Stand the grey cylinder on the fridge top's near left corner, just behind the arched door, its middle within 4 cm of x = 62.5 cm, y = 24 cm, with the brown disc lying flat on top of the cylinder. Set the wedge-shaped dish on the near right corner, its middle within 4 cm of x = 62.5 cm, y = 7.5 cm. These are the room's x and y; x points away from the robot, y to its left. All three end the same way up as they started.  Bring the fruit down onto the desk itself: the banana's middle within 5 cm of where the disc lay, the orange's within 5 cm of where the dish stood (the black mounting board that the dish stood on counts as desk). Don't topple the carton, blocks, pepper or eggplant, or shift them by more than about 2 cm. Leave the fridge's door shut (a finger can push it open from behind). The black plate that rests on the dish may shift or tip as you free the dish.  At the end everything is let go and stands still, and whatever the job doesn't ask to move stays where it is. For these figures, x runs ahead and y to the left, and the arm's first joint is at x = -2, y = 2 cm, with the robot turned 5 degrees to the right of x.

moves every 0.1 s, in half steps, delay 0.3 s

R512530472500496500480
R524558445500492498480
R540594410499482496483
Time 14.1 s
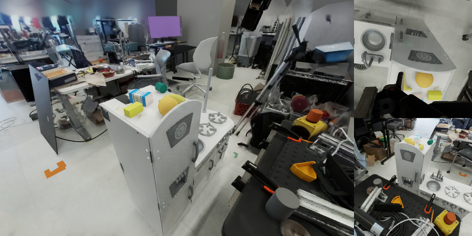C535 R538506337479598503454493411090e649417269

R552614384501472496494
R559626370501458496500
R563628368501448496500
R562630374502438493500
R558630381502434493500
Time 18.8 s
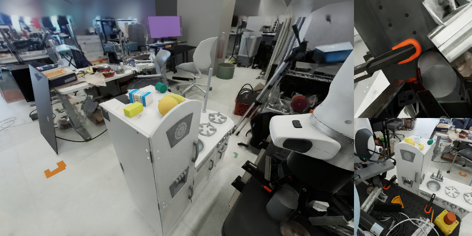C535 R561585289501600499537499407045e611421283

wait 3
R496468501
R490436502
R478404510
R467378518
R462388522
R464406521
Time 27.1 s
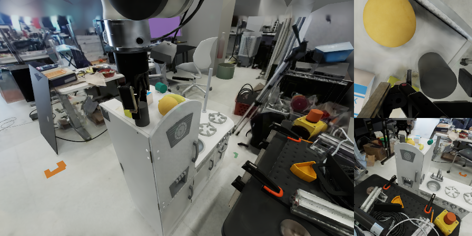C535 R475556340500600500490500400069e582445302

R567432455498484499500
R600470437498480499500
R639512413497472497518
R662536397498468499518
R673546392499462502515
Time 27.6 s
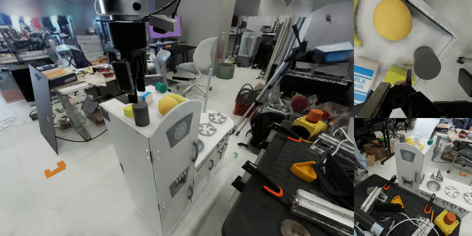C535 R477542337500600500494500400069e587439299

R677546391499460504505
R678546395499456504500
R675546398499456504500
R669550401498456507500
R664552403498456507500
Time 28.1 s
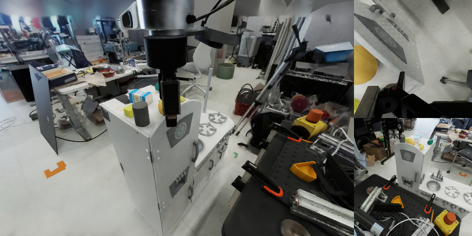C535 R501549319503600500514499401087e601427291

R658558406499456506500
R655560409499458506500
R651564408499460506500
R645564409499462506500
R634568416499466506500
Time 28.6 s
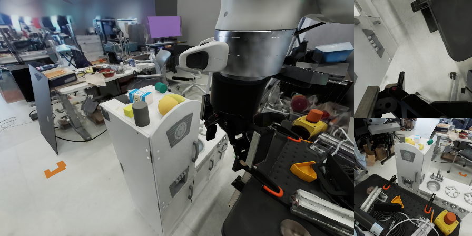C535 R528560300504600499541498409087e616419282

R626572424499470506500
R603578440499478506500
R585582453499484506500
R563586464499490506500
R548590470
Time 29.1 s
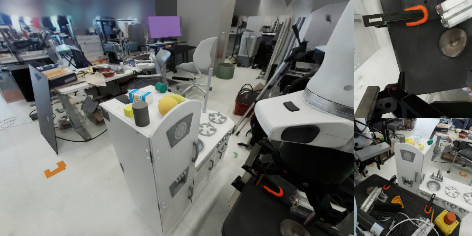C535 R553574283503600499559498420087e620418278

R534586477
R523578484
R510560491
R501542498
R492526502
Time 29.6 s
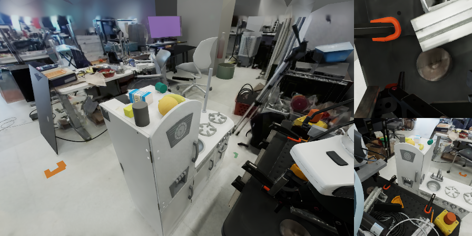C535 R564587278501600500565500424087e610421280

R490516502
R490510502
R492506502
R494506499
R494504499
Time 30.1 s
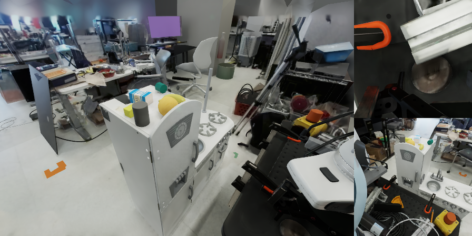C535 R565593277502600500564499424087e600425279

R496506499
R498504500
hold
hold
hold
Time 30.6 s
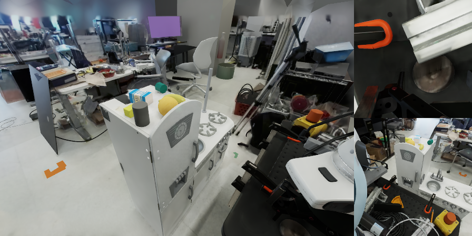C535 R564594277501600500564499423087e599426279

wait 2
R503496503
R504494507
R504494507
R503494505
R505494505
R505494503
R503494503
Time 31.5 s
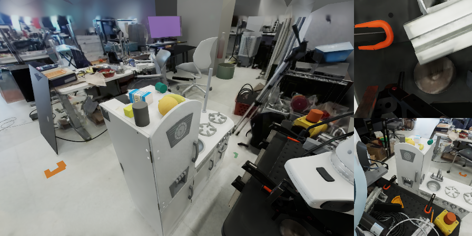C535 R564594277500600500564499423087e599426279

R505494503
R505494503
R505494503
R505494503
R505496503
R505496503
R504496501
R504498499
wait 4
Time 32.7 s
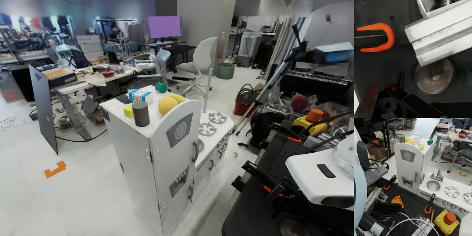C535 R565593278500600499563500423087e600426280

hold
R500502500500500498460
R500502500500500498460
R500502502501500498460
R499502502501500498460
R497500503502500500460
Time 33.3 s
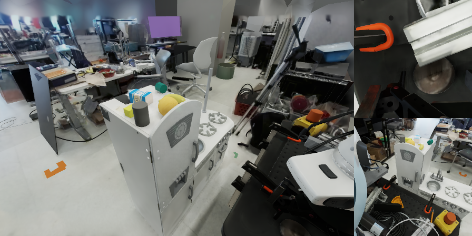C535 R565593278500600499564499423073e600426280

R494500501500500500460
R496500501500500500460
R496500501500500500460
R496500501500500500460
hold
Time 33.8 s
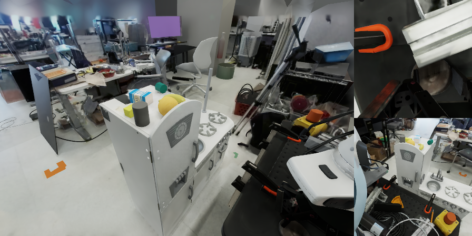C535 R565593278501600499564499423051e600426280

hold
hold
hold
R488470503
R475440506
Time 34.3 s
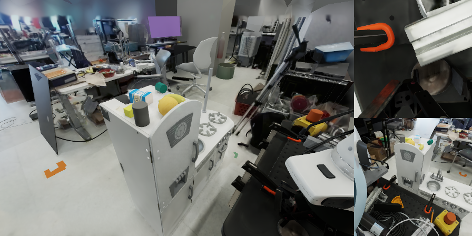C535 R565593278501600499564499423051e601425280

R452410524
R437392544
R443404553e608460463
R452424547
R472454529
R485478514
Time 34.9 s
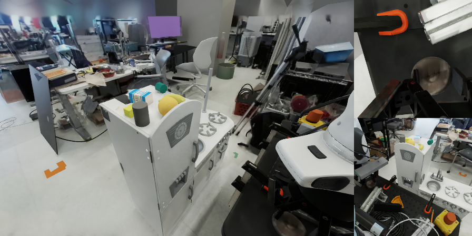C535 R558584280502600498564497423051e611421282

R494492501
R497498497
R497500497
R497500497
R497500497
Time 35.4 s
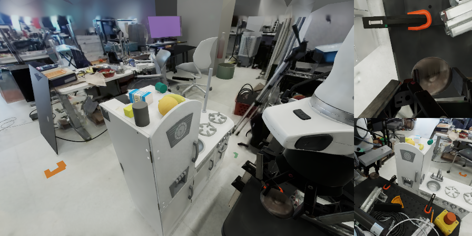C535 R553576285501600500564500424051e620418278

R497500497
R497500497
R497500497
hold
hold
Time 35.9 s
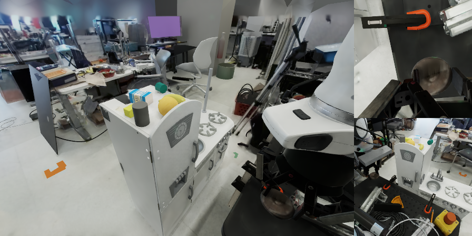C535 R553576285501600500564499423051e620418278

hold
hold
R470482520
R442462541
R403434569500504500490
R380416591
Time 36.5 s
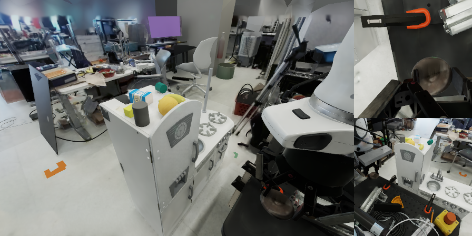C535 R553575285501600499564499423051e620418278

R366408602502508500490
R362408608502508500490
R362418608502508500490
R360430608501508498490
R358444609501508496490
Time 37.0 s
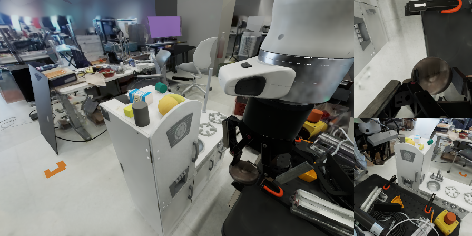C535 R535562297500600499561499421051e620418280

R354452612501510496490
R348460613501512496490
R345466616501514496490
R345474616501516496490
R345480616503516495490
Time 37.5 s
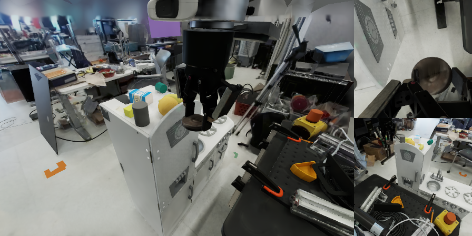C535 R510544314499600499559500419051e613421288

R361496604503516495490
R374508592505514495490
R398540572507512494490
R418564559507512494490
R445580538507510494490
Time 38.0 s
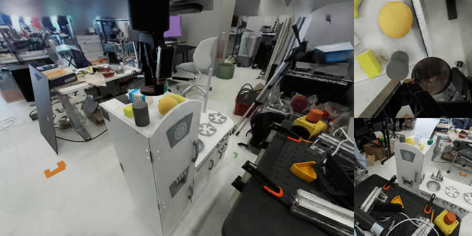C535 R486534332499600497554498416051e598431300

R467586525509508496490
R483574516509508496490
R491558513512506497490
R489540513513506501490
R489530515513506501490
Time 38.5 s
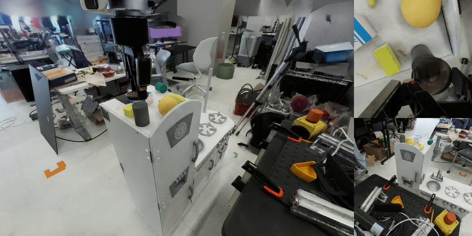C535 R477543338501600494552495415051e588442306

R489526515513506501490
R491524514513506501490
R492524516513506501490
R492524516513506501490
R492524516513506501490
R492522510511506502490
R495516505506504501490
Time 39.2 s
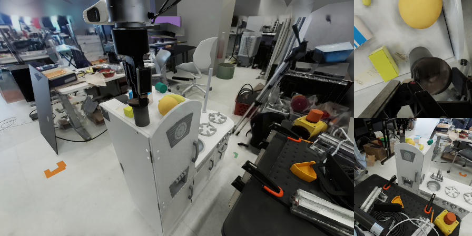C535 R477546338501600494551494414051e586443307

R499508502
R502504501
R502504501
R504504501
R504504501
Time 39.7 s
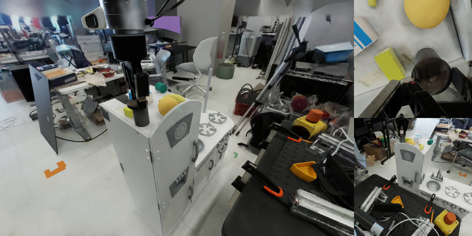C535 R475549339501600499549499413051e585444306

R504504501
R504504501
R504504501
R504504501
R504504501
R504504501
R504504501500500500524
R504504501500500500524
R504504501500500500524
R500500500500498500516
R495490497500498500506
R491484498
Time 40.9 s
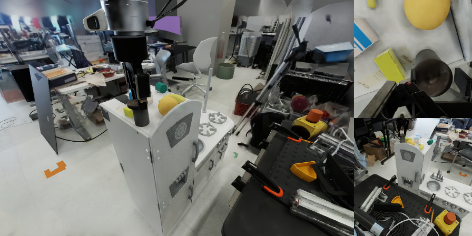C535 R476550340501600499549499413063e585444306

R491484498
R493484498
R495488497
R500492498
R502496500
